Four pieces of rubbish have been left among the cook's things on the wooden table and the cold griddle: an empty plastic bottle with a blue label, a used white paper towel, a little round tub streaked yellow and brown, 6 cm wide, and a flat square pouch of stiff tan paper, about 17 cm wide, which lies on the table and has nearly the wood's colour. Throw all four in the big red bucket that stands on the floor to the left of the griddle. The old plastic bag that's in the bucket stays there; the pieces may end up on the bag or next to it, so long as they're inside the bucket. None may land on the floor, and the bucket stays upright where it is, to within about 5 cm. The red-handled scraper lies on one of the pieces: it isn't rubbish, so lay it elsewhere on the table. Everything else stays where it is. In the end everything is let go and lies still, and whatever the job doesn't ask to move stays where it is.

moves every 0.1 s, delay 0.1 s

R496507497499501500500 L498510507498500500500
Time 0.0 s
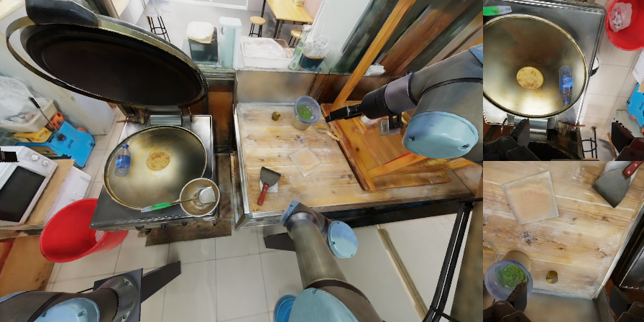C560 R595588348488587547404501472087 L369587291489588546403500477087

R493514494499503500500 L497519514497500499500
R484530488497506500500 L493541530494499498500
R479541484497508500500 L490554539492499498500
R473552479495510500500 L488566547490499498500
R472555477495511500500 L488567548490500498500
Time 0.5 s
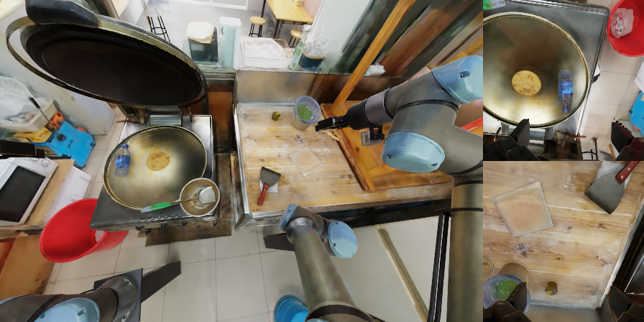C560 R589599344491589544402500480087 L366602302491592538403500476087

R470557476495512500500 L488568549490499497500
R470558476495512500500 L488568549489499497500
R470558476495512500500 L488567549489499497500
R470558476495512500500 L488567550489500498500
R472555478495511500500 L487567550489499498500
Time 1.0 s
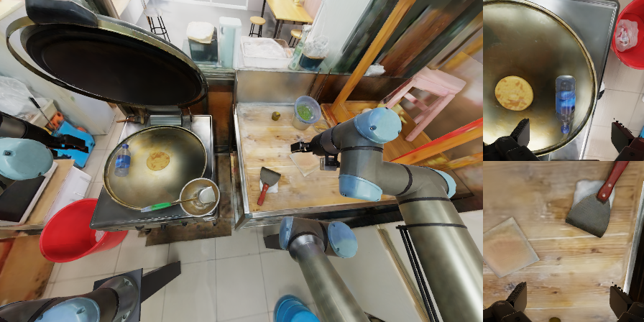C560 R576625333499593538400500498087 L361633324495597522403500475087

R473551479495510500500 L488567549488499497500
R480538485496507500500 L488568548489499497500
R486528488497505500500 L489570546490499497500
R494513495 L490572539492499498500
R497506498 L491573533492499498500
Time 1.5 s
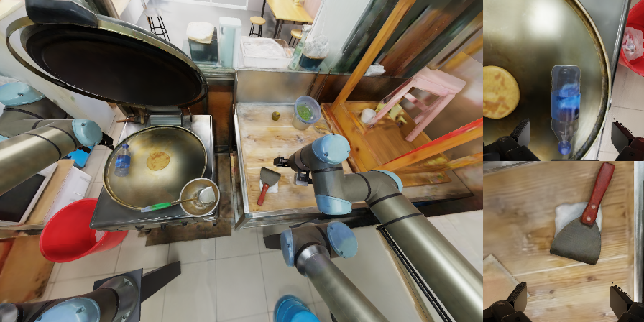C560 R567644325503595532401500511087 L355664345499600506403500474087

R500500501 L495559519495500499500
L497545510
L500521501
L500511500
hold
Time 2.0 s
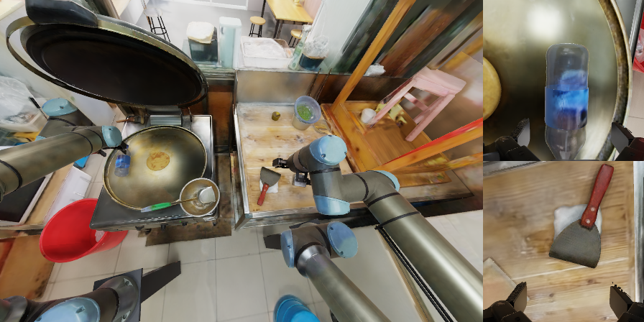C560 R566644325504595531401500511087 L353685352500600500404500473087

hold
hold
R494504495497503501468 L501507502
R489509489494506502468 L502514505500501500500
R476520477486512504469 L502523504
R469527469481516505486 L502526503
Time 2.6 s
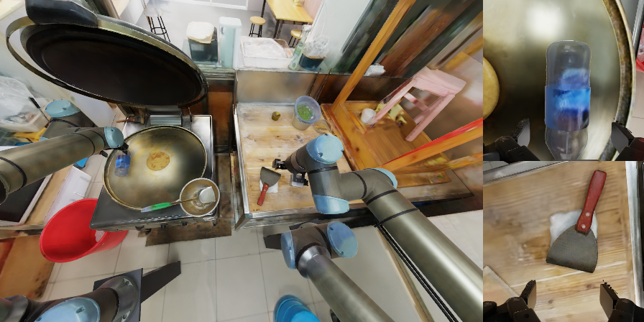C560 R564646322503596527401499516063 L354688353500600500403500474087

R466537467479518506500 L501526501
R471541471480517505500 L501525500
R482551482487511503500 L500522499
R490558489494505501500 L500520500
R497550495 L500511500500500500460
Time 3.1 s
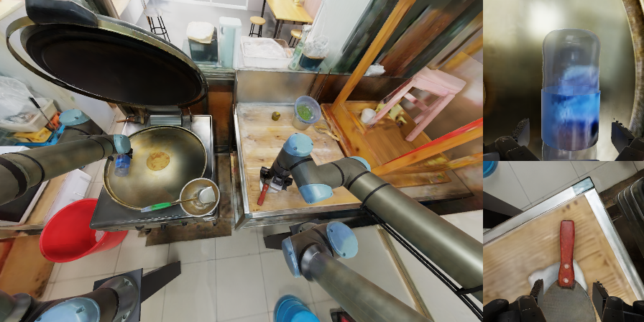C560 R552664311500600500408500538056 L354699353500600500403500474087

R499536497 L500505500500500500460
R500516498 L500500499500500500460
R501508499 L500499500500500500460
L500499500500500500460
L500499500500500500460
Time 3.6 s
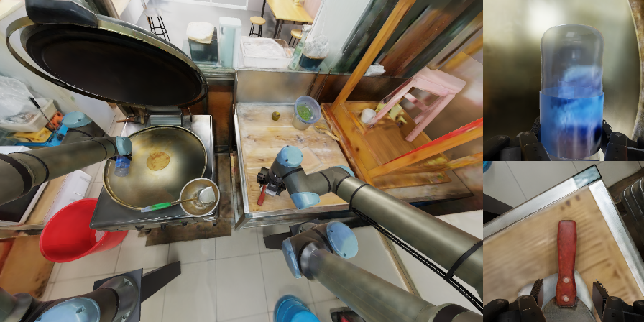C560 R551675310500600500408500538056 L354701353500600500403500474059

L500490500500500500460
L500481500
L500461501
L500449502
L500451502
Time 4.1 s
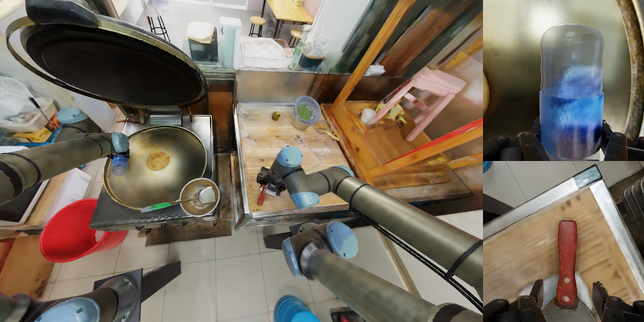C560 R551676310500600500408500538056 L354693353500600500403500474059

L500464501
L500482501
L500491501
L500498501
hold
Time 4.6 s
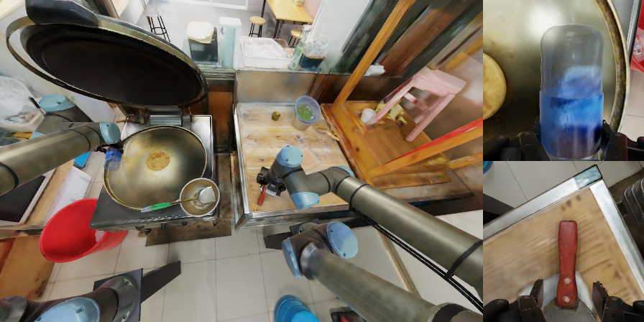C560 R551676310500600500408500538056 L354681353500600500403500474059

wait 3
R500507500 L490500492
R500514500 L480501484
R500521500 L459503466
R500522501 L447504455
R500521501 L436504445
R500518500 L436504445
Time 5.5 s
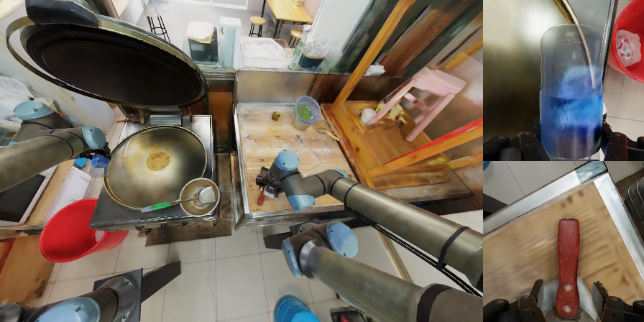C560 R551683310500600500408500538056 L339681340500600500403500474059

R500510500500501500460 L435505444
R500504500500501500460 L435505444
R500500500500501500460 L435506444
R500499500500500500461 L435506444
R500499500500500500472 L435509444
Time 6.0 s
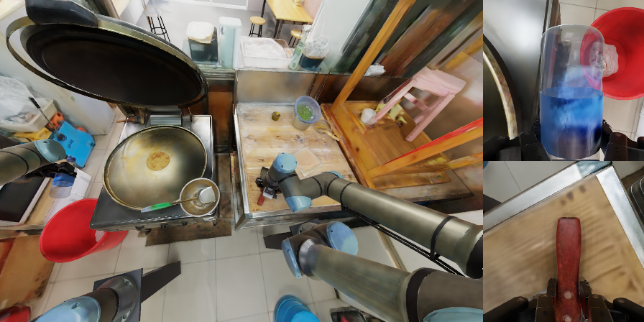C560 R552687310500600500408500539028 L310683315500600500403500474059

R500499500500500500472 L436513444
R500487501500500500472 L436518446
R500475501 L437521447
R500465502 L438529448
R500466501 L440534449
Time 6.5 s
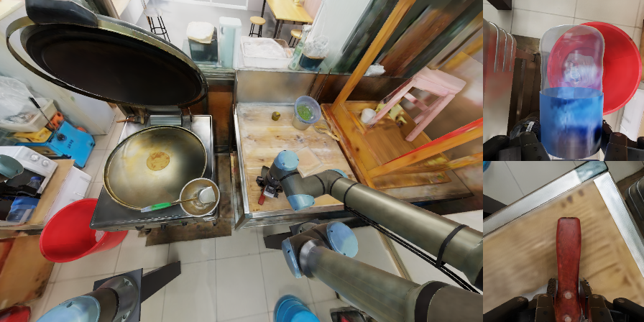C560 R552681310500600500408500539028 L282689290500600500403500474059

R500478501 L445546453
R500490500 L449553456
L461567467
L469575475
L484584487
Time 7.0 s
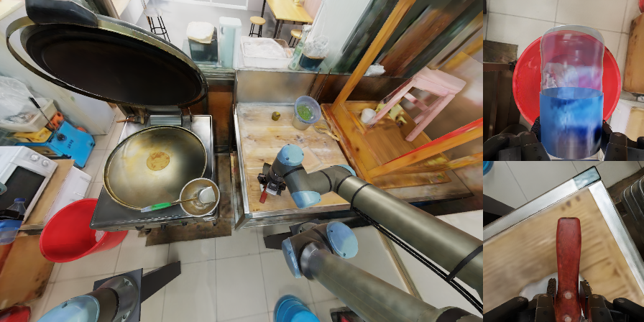C560 R552674310500600500408500539028 L259712271500600500403500474059

L490586491
L496588495
L495588495
L497588496
L498588497
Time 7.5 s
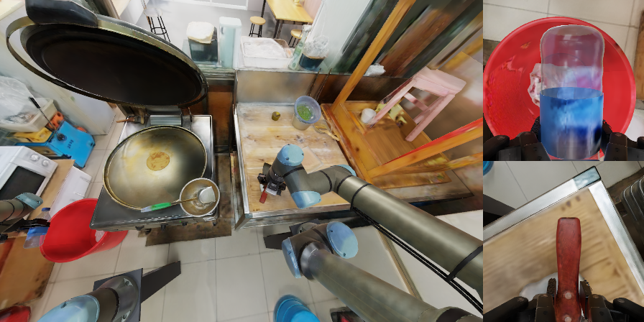C560 R552674310500600500408500539028 L255750268500600500403500474059

L500586498
L501585498
L501567498
L501551498
L502525498
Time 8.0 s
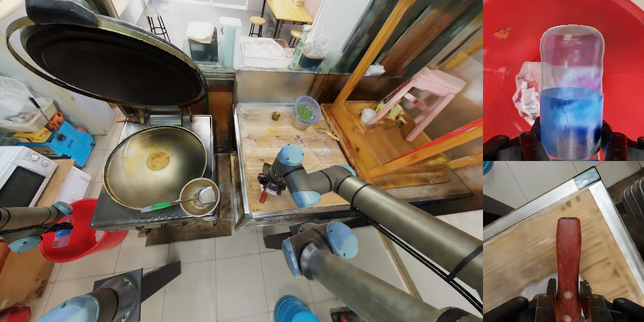C560 R552674310500600500408500539028 L254784268500600500403500474059

L502513498
L502503498
L501502498
L501502499
L502502499
L502502499
L501501499
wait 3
R509499501499497500490 L500500500500500500529
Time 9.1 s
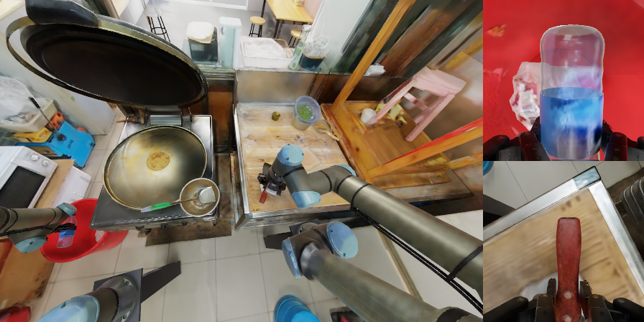C560 R552674310500600500408500539028 L254789267500600500403500474059

R519498502498495500490 L500500500500500500529
R542497505495489500490 L502488500500500500529
R557496506493485500490 L503476501500500500523
R571495507492481500490 L506448502500500500511
R573495506492481499490 L506430505
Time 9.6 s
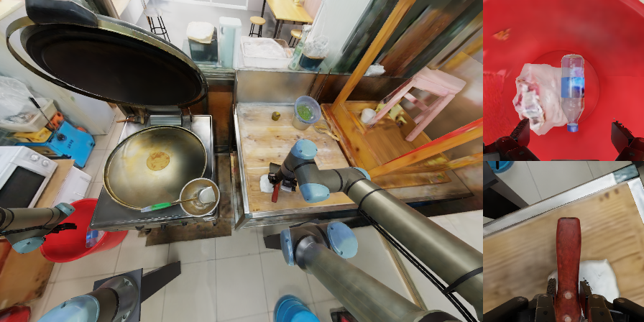C560 R567673312501600493403502525028 L256784267501600500403500474087

R575495505491480499490 L509415505
R576496504491480499490 L508413506
R577495503491480500490 L509412505
R577497502492480500490 L509412505
R576497501492480500490 L510413505
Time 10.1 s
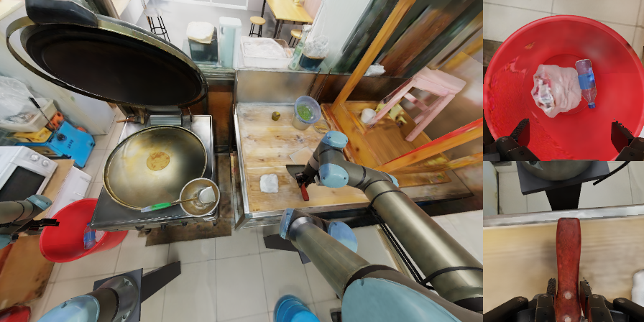C560 R601671314506598481400505493028 L260748269501600500403501474087

R576497500492480499490 L510414505
R577497498491480499490 L509414505
R577498497491480499490 L509413505
R574499496492481499490 L510414505
R571499496492482499490 L510416504
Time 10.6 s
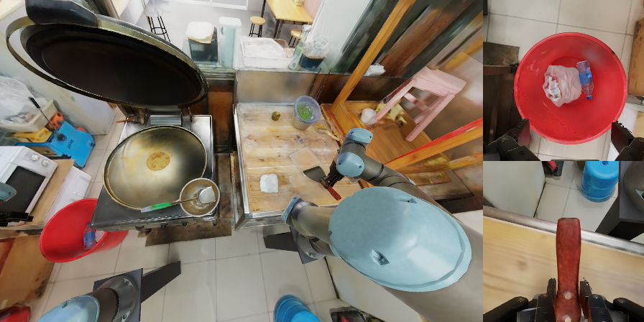C560 R635670314515594471408502462028 L264710271501600500403501474087

R555499496494486500490 L508435503
R540500498495490500490 L505451503
R518500499498495500490 L502477502
R509500501 L500488502
L499498501
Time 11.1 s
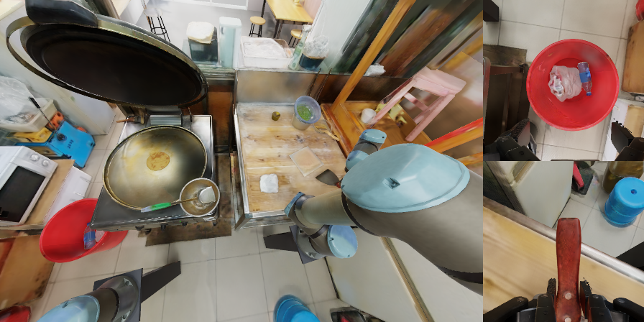C560 R655670313520592466416499446028 L267687271501600500403501474087

L499498501
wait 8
R499508501 L508497503500506500500
R498516502 L515495507500511500500
R495524505 L530490512500521500500
R494525508 L538487516500527500500
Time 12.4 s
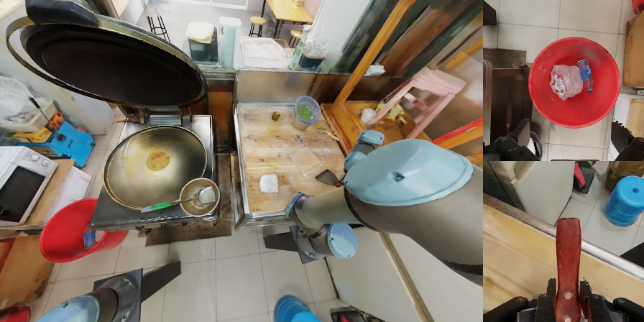C560 R655674313521592467416500446028 L270685273500600500401500483087

R489517515 L545484518500533500500
R486508520 L545484519499533500500
R488501531500495500490 L548484520499534500500
R493501538500491500490 L550483521499534500500
R500501548500483500490 L551483521500534500500
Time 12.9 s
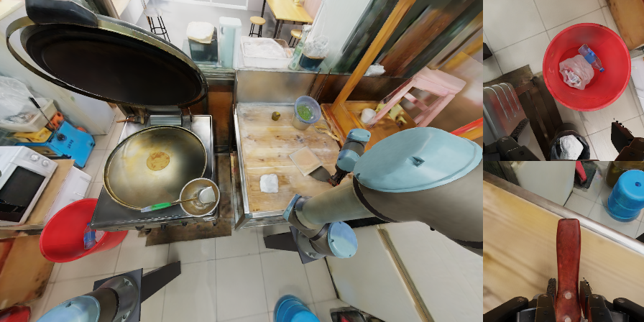C560 R651679323522592467417500444028 L290678282500600500405500532087

R503501553500479500490 L550484520500533500500
R503501556500475500490 L550485520500533500500
R499501556500475500490 L549485520500534499500
R494500556500475500490 L549485520500534499500
R490500556500475500490 L549486520500534500500
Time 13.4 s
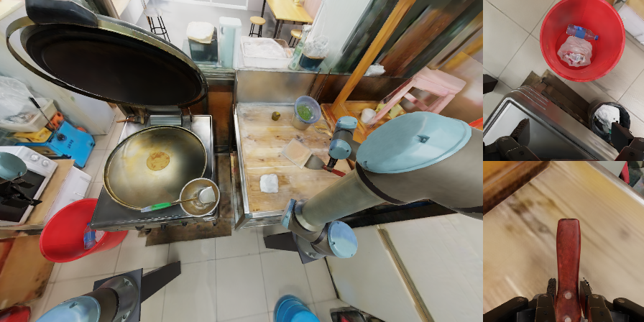C560 R650679347531592477441500419028 L312670292500600500435500576087

R485500555500475500490 L549487520499533500500
R482501554500475500490 L548487520499534500500
R477501551500475500490 L547488519499534500500
R473501550500475500490 L548487520500534500500
R468501547500475500490 L551488520498532501500
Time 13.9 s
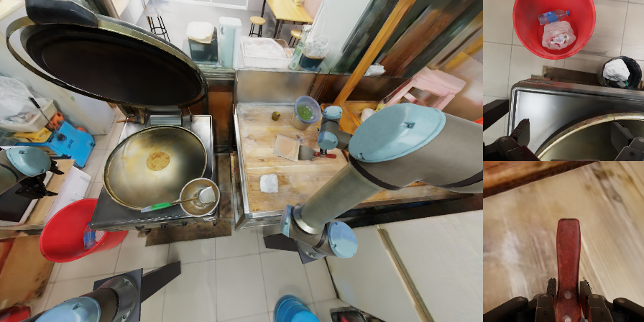C560 R643679371538592491476500403028 L333663302500600500483500598087

R466501546500475500490 L554487522496530501500
R462501542500475500490 L563486526492526504500
R459501540500475500490 L569484529489524506500
R453501527499480500490 L574485532487522509500
R449501516499485500490 L573487531487522509500
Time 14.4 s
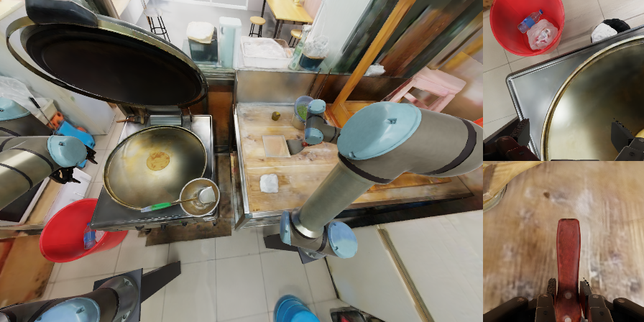C560 R626679390539592506515500401028 L360657314493599490526511596087

R445500500500493500490 L574489532486522509460
R445501493 L574489531486523508460
R446501487 L575493532486523508460
R447501487 L574496531486523508472
R448500486 L574501532486522509488
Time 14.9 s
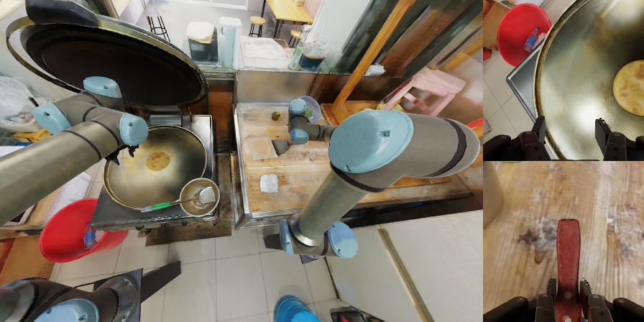C560 R602680390538592510524500403028 L393651329474593475554535577052

R448500486 L574504532486523509500
R455499489 L573509532488522507500
R461499491 L571512531489522504500
R470499493 L561514527495517490500
R474500493 L553515524500514478500
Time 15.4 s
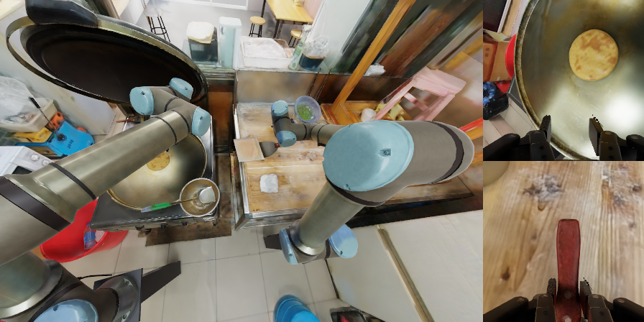C560 R582680384538592510524500403028 L426653344457585471571552547044

R486500496 L546516521504511469500
R494501498 L546515520505511469500
L546516520505511469500
L547517520505511468500
L547520521504512469500
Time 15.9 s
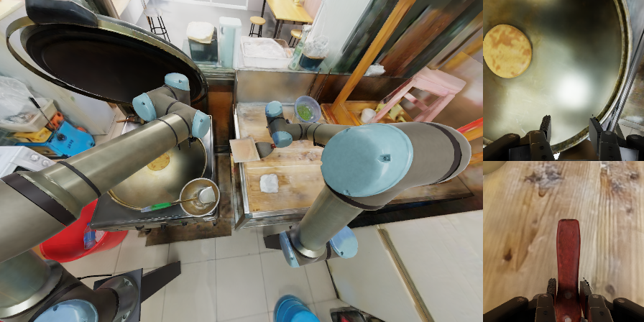C560 R577680383538592509524500403028 L448660354495598482594511533044

L547523520504512469500
L547525520504512469500
L546525520504511469500
L546527520504511469500
L547528520504511469500
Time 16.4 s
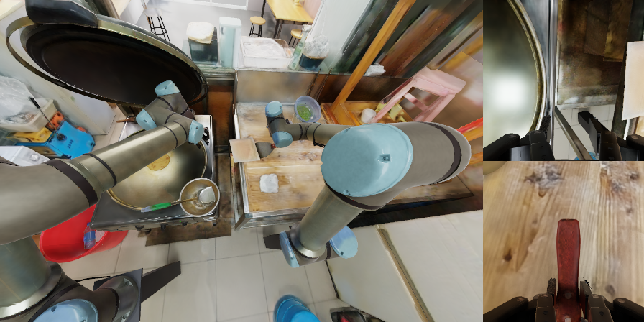C560 R577680383538592509524500403028 L470669364540591487591462514044

L546528520504511469500
L545527520504511469500
L542527519504511470500
L541526519505511470500
L532522515504509476500
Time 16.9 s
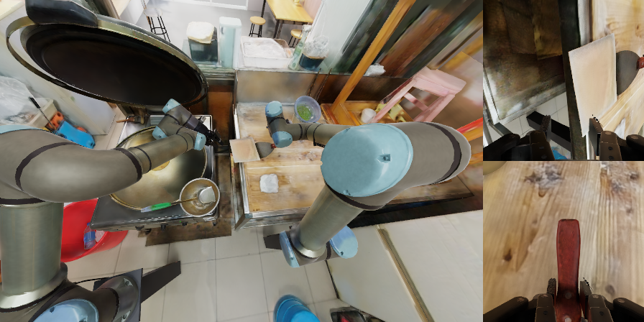C560 R577680383538592509524500403028 L491680373575563483564423495044

L524517511502506482500
L511510505500503491500
L504506502500501496500
L499503500
L499503500
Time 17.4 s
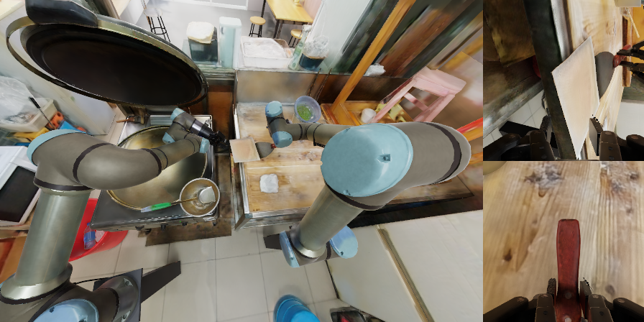C560 R577680383538592509524500403028 L499685377586547479546412488044

L499503499
L498503499
L499503499
hold
hold
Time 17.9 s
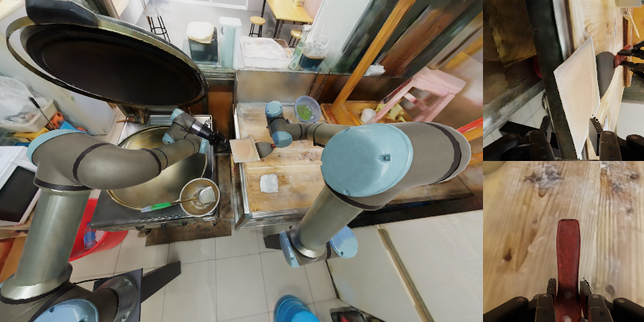C560 R577680383538592509524500403028 L498685377586547479546412489044

hold
hold
R505497502499500504490 L507505505
R511493503498500508490 L514509510
R520493510496500517490 L525509509
R524495516495500522490 L529506503
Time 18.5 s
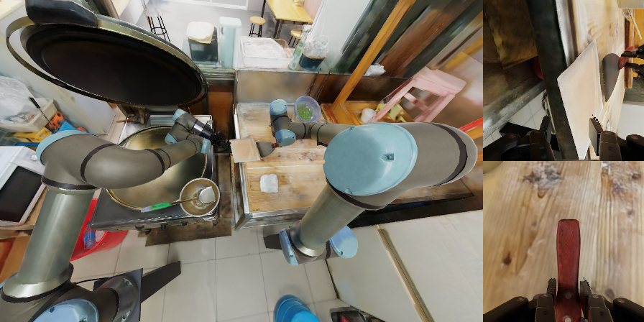C560 R579679384532594508524500403028 L501687379586547479546412489044

R521511517496500518490 L527502497
R513523512498500510490 L521500497
R504527505 L511497498500500500460
R502520501 L505497499500500500460
R499509500500500500528 L501495500500500500460
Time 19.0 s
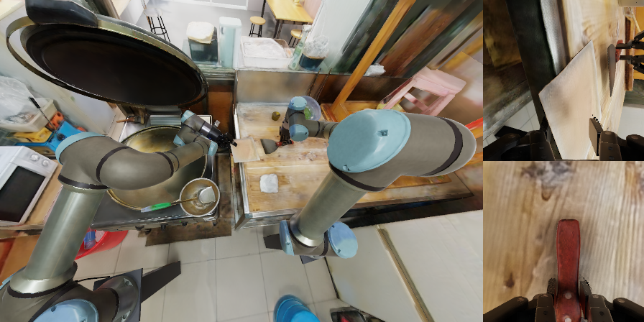C560 R586685389513599503524500403028 L510688379586547479546412489037

R500504500500500500528 L501494500500500500470
R500489500500500500528 L501492501500500500485
R500477500500500500521 L501493500501500500486
R495455493500503500508 L499487501501500500486
R491444485501506501500 L496481502501500500486
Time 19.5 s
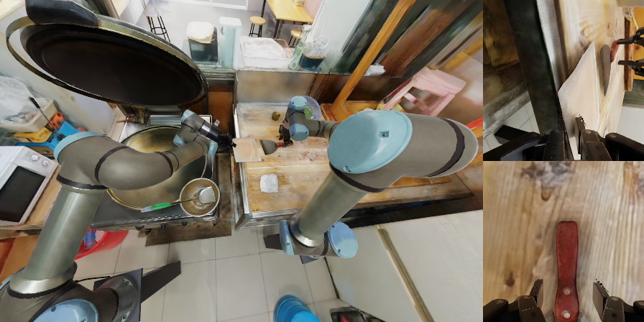C560 R585682389513599503524499403056 L510687379586547479546412489013

R482451469502520502500 L491466503
R477468460502533503500 L487456504
R470484448502542503512 L486448504500500500490
R468488445502542503512 L486448504500500500492
R466490441502542503512 L488458503500500500495
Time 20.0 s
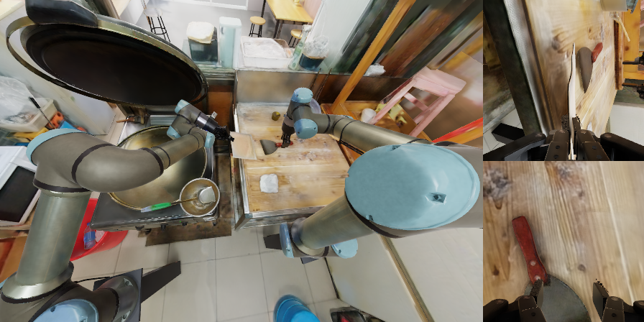C560 R577666373511599500482502402061 L506671380585548479546412489004

R466491442502542503500 L491466503
R466490442502542503500 L496482502
R466491442503542503500 L499489502
R466491441502543503500 L500496501
R466492440502542503500 L500496501
